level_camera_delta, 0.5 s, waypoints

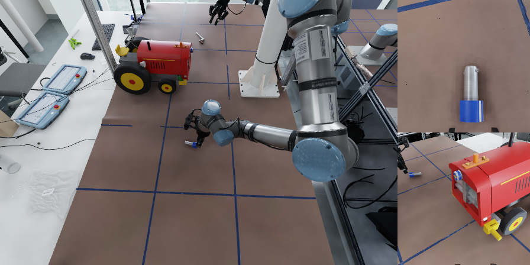R 94 702 1360, -45 67 -59, -79 1 61, 38. L 1 950 581, -16 99 5, 30 0 95, 44. Camera 1009, 0 83 56, 100 0 0

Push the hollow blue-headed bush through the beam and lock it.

R500500500500500500499 L482514505499500500501
